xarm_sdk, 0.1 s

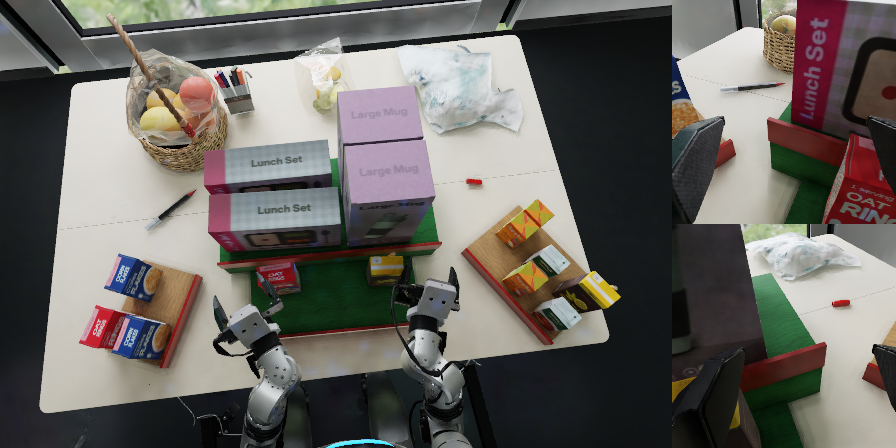R 325 -174 165, 92 -30 -25, -32 -95 -3, 72. L 316 180 168, 89 43 -14, 44 -90 1, 81. Camera 177 5 926, 31 -1 -95, -9 -100 -1
right.set_servo_cartesian([325.2, -174.1, 164.7, -173.5, -75.2, -24.9])
right.set_gripper_position(752)
left.set_servo_cartesian([315.9, 180.2, 167.7, 177.8, -82.1, 27.9])
left.set_gripper_position(845)

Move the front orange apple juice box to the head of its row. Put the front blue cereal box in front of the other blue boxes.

right.set_servo_cartesian([320.0, -211.1, 161.9, -174.1, -76.3, -30.7])
right.set_gripper_position(740)
left.set_servo_cartesian([306.8, 211.0, 168.8, 182.7, -82.0, 30.7])
left.set_gripper_position(847)
